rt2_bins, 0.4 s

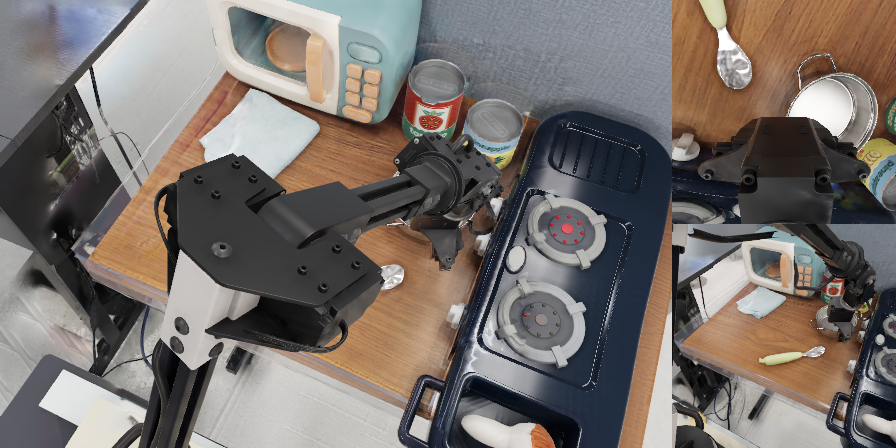R 366 -82 37, 19 11 -98, 87 44 22, 35. Camera 17 -136 615, 46 23 -86, 45 -89 0

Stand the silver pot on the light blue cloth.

0 129 130 121 128 128 128 77
